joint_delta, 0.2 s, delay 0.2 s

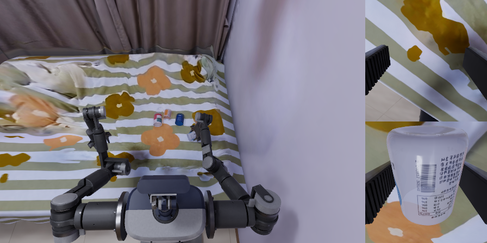R joints 151 -111 -46 -30 148 -74 -120, 646 -167 42, 15 26 -95, -88 -41 -25, 61. L joints -130 -104 89 -102 22 145 -31, 458 424 262, -6 3 -100, 65 -76 -6, 74. Camera -135 -39 1487, 53 -3 -84, -2 -100 3

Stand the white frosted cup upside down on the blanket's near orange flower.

R395482248342610505457496
